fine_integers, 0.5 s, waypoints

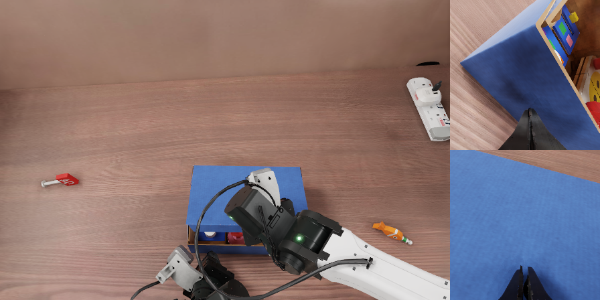R 270 -15 168, 58 10 -81, 19 -98 2, 0. L 208 86 58, 81 -11 -58, 42 -58 70, 0. Camera 10 55 898, 49 -1 -87, -4 -100 -1
27042,-1527,16773,-29377,-2898,-9517,0,20841,8556,5803,21801,10398,10402,0

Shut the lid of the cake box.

24979,-1766,12184,-29494,-2942,-8615,0,20841,8505,5819,21781,10351,10360,0
